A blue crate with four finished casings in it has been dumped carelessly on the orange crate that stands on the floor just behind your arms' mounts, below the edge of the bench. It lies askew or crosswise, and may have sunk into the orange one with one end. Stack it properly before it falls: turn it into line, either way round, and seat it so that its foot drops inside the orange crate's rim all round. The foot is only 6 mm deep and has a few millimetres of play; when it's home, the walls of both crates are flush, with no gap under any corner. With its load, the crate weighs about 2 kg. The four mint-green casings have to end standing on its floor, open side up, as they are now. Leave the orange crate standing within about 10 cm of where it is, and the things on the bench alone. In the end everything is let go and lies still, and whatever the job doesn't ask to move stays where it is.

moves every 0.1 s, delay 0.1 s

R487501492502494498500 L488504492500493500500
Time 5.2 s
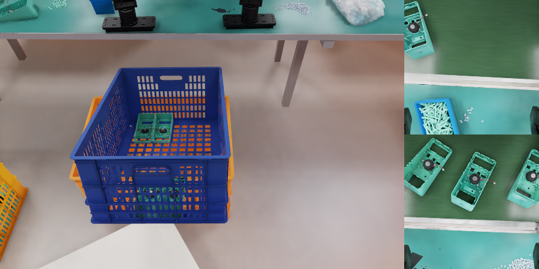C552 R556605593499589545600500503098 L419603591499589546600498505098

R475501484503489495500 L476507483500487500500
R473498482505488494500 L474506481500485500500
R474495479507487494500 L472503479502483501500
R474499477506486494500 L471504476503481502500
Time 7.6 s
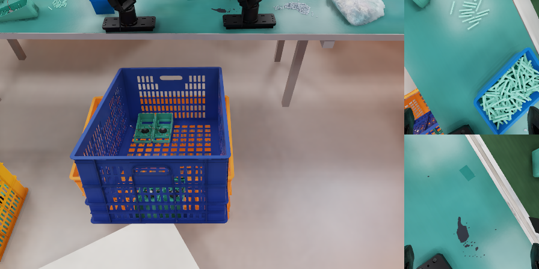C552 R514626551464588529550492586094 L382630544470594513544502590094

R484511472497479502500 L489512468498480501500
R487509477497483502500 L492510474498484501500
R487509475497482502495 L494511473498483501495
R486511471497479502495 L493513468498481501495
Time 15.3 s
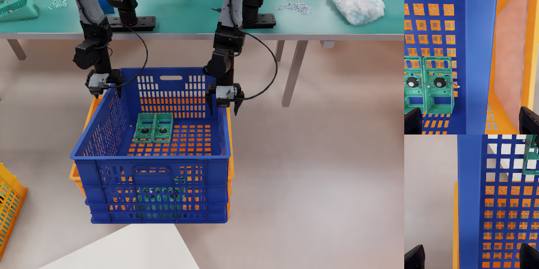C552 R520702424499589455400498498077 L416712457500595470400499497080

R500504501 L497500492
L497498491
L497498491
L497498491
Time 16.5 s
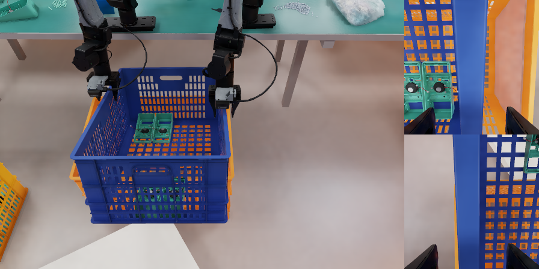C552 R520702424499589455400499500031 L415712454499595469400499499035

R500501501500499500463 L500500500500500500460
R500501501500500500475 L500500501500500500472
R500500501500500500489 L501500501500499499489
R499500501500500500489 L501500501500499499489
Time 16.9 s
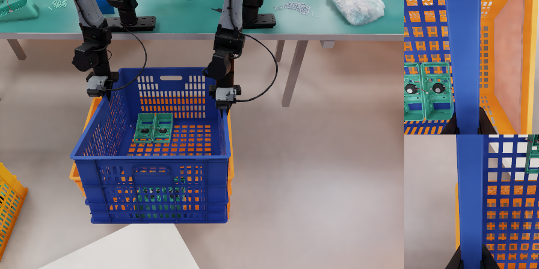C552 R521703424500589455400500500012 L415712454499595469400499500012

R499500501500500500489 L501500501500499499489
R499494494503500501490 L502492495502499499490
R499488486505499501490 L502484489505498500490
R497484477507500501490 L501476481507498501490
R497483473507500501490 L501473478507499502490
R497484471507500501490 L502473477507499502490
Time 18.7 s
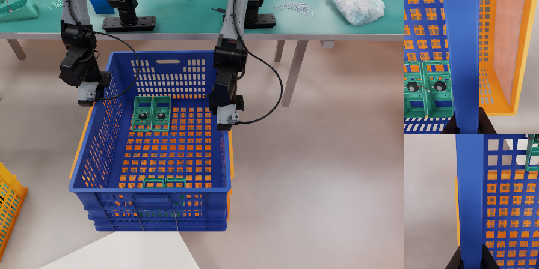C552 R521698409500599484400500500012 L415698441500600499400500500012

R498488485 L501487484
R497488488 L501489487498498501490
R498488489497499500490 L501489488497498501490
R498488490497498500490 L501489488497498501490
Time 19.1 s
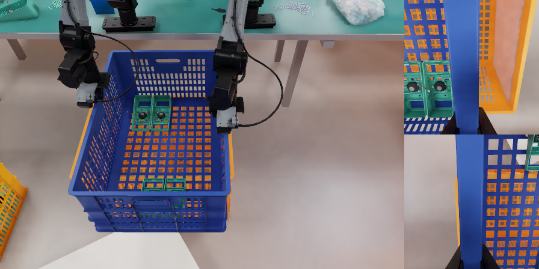C552 R521698408500599486400500501012 L415698440500600501400500500012

R498488490496498500490 L501490489497498501490
R498488490496498500490 L501490488497498501490
R499489490497498500490 L501490489497498501490
R499489490497499500490 L501491490497499501490
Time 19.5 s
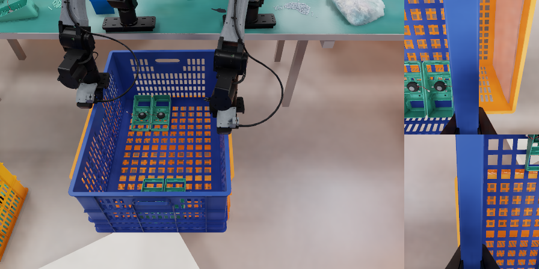C552 R521698408499599486400499500012 L415697439500600501400500500012

R499489491496499500490 L501493492497499500490
R500489493496498500490 L501494493497499500490
R500490494497498500490 L501494494497499500490
R500490494497499500490 L501495495
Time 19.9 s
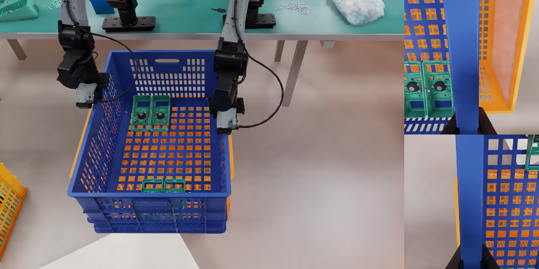C552 R521698407499599486400499500012 L414697439499600500400499500012

R500490494497499500490 L501495496
R500491495497499500490 L501495496
R500491495497499500490 L501495497
R500491495497499500490 L501495497
R500492496 L501496497
R500492495 L501496497
R500492496 L501496498
R500492497 L501496499
R500494498 L501498500
R500497500 L502501501
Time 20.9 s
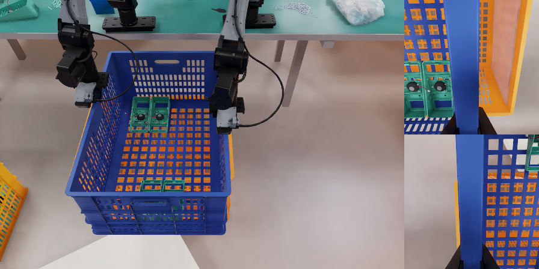C552 R520696406499599483400499500012 L414695437499600498400499500012

R500500501 L501502502
R500502501 L501503503
R500502502 L501503503
R500502502 L501503503
R500502502 L501503503
R500502501 L501503503
R500502502 L501502503
R500502502 L501502503
R500502502 L501502503
R500502504502499499490 L500502501503499499490
R500501507504498499490 L498501500504498499490
R499502514504496499490 L496501496503496499490
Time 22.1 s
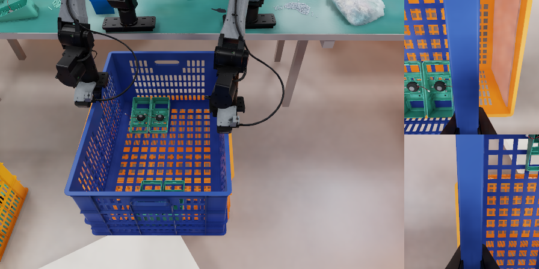C552 R521695406499599484400499499012 L414694437499600498400499499012

R499502520503494499490 L493503495502494499490
R498502532502490499490 L490505492501490499490
R496503542502487499490 L486505490501487499490
R495504534503490499490 L489506493502490499490
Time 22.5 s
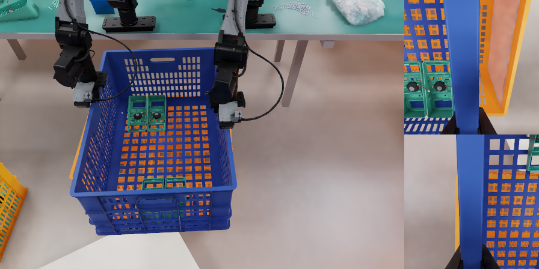C552 R521695413501599484400499490012 L412693435499600498400498490012

R494506536504490500490 L489507495503490499490
R494508540503489500490 L489508494503489499490
R494507534503491500490 L491508495503491499490
R493506536503491500490 L490508496503490499490
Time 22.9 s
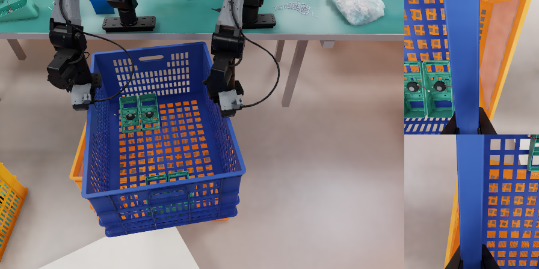C552 R520695424503599485402500478012 L410693432499600498402498479012

R491506539503490500490 L490508495503490499490
R493505532503492500490 L492508496503492499490
R492505534503492500490 L492509497503491499490
R490507538503490501490 L492510497503490499490
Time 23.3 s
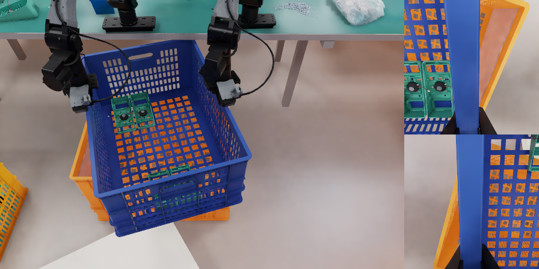C552 R519695433505599485405500468012 L408693430498600498405498469012

R492507532503492501490 L493509498503492499490
R490507535504492501490 L493509498504491499490
R489507538504491501490 L493510497504490500490
R491507532503493501490 L494510498503492499490
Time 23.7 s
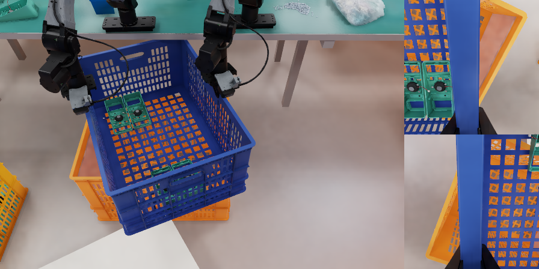C552 R516695444506599485410500457012 L407692427498600497410497457012

R490507534503492501490 L494510500504492499490
R488507537503491501490 L494511498504491500490
R491507530503493501490 L494510499504493500490
R490506532504493500490 L496511500504492499490
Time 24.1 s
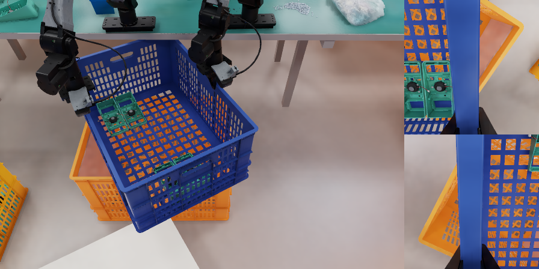C552 R513695454508599486415499447012 L406692425498600497415497447012

R489506535504492500490 L496512499504492500490
R492506529503494500490 L496512500504493500490
R490506532504492500490 L498511500504492500490
R489506536504492500490 L498512500504491500490
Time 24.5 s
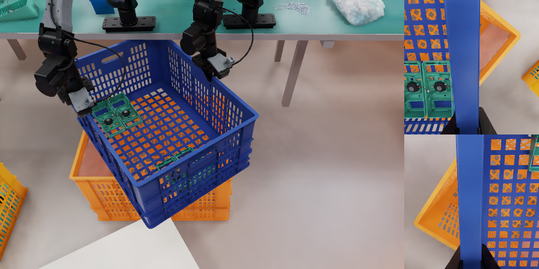C552 R510695463509599486421499439012 L406692423499600496421497439012

R491505529504494500490 L498512501504493500490
R490505532504492500490 L499512501504492500490
R489505532504492500490 L500512500504492500490
R491505528504493500490 L499512500504493500490
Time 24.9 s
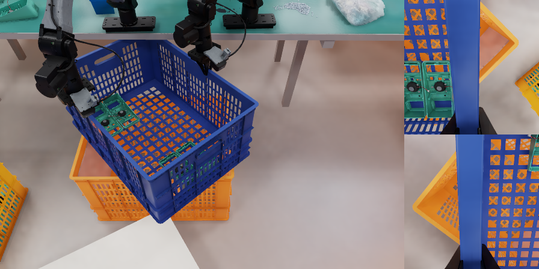C552 R506695472511599487428499431012 L407692422499600496428496431012

R492505525504494500490 L499512501504494500490
R493505522504495499490 L499513502504495500490
R494505521504496499490 L498513502504496500490
R495505519504496499490 L498513503505496500490
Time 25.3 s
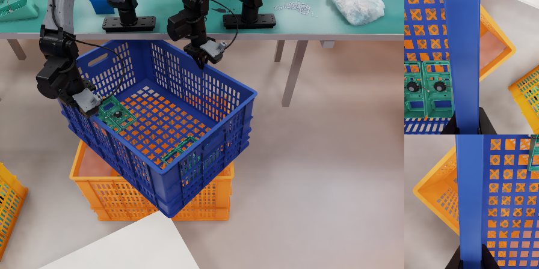C552 R502695479512599488434498425012 L408692420499600495434496425012

R497505516503497499490 L498513503504497500490
R500504511503499499490 L496513504504499500490
R503506507504501499490 L495516507505501500490
R505509505505503498490 L495519508505503500490
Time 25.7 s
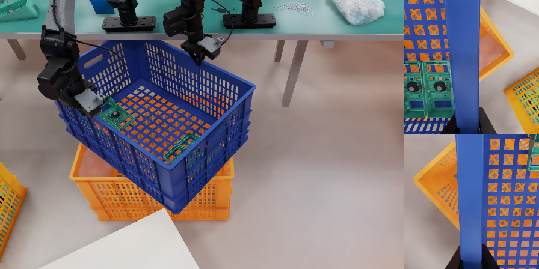C552 R500695483511599488438497422012 L409691419499600495438496422012

R506511504505504498490 L495522508506503500490
R506513504505504498490 L495524509506503500490
R506514504505504498490 L495524509506503500490
R506513503505504497490 L495521510506503500490
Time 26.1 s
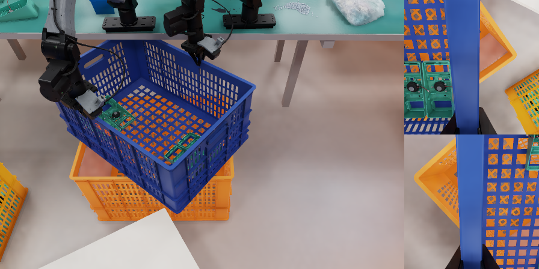C552 R500695484510599489438497422012 L409694420500600497438498421012

R506512502504504497490 L494519509505503500490
R506511501504504497490 L494517509505503500490
R506512502504504497490 L494518509505503500490
R506511502504504497490 L494518509505503500490
R506511502504504497490 L494517509505503500490
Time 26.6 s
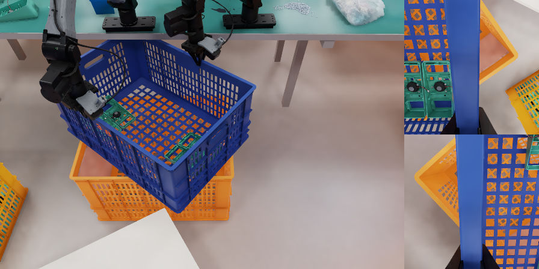C552 R500696484510599489438498422012 L410694420500600497438498421012

R506510501504504497490 L494515509505503500490
R505507500503504497490 L493509506503503501490
R504504500502503497490 L494504504502503501490
R504502499501503497490 L495501502
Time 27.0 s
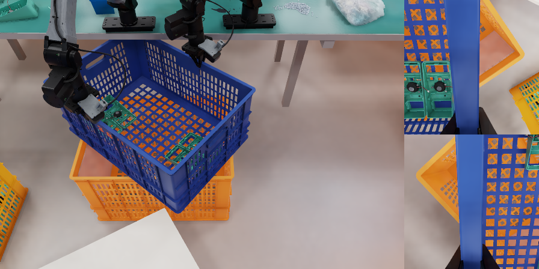C552 R500698484510599492437500422012 L409698421500600500438500422012

R504502499500503497490 L495501502
R504502499500502497490 L496501502
R504502500500502497490 L498501502
R504502500500502498490 L498501502
